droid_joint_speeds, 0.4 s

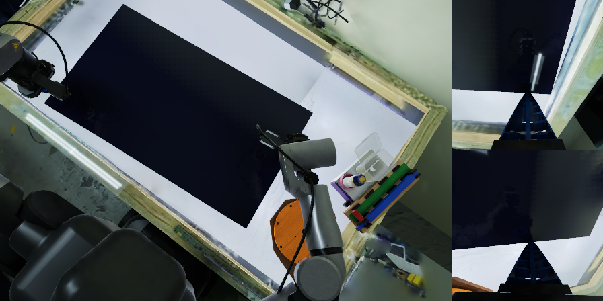R joints -97 -49 87 -69 88 -67 35, 545 -155 13, 26 3 -97, 95 16 26, 0. L joints -26 113 -52 -81 -60 -64 12, 234 605 13, -1 2 -100, -98 -18 0, 0. Camera 249 -66 927, 18 9 -98, 60 -80 4

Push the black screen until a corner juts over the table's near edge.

[0.00, 0.05, -0.01, 0.09, -0.02, 0.00, -0.09, 1.00, -2.26, 0.02, -2.12, -0.05, -0.16, -0.10, -0.09, 1.00]
